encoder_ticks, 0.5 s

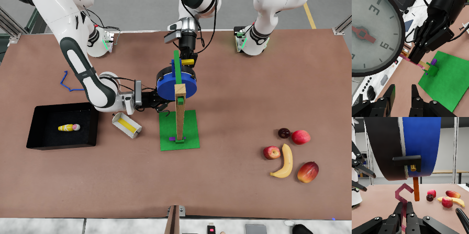R joints 25 30 3 -114 109 106 -147, 484 7 251, -7 100 0, 100 7 0, 9. L joints 6 3 -74 -133 88 124 -71, 393 59 293, 89 -4 -45, -40 -54 -74, 29. Camera 819 26 939, -33 -2 -94, 0 100 -2
2333,2386,2087,754,3288,3250,377,9,2118,2083,1201,530,3054,3456,1238,29

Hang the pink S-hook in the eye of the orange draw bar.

2333,2392,2083,760,3282,3248,380,0,2118,2083,1201,530,3054,3456,1238,29
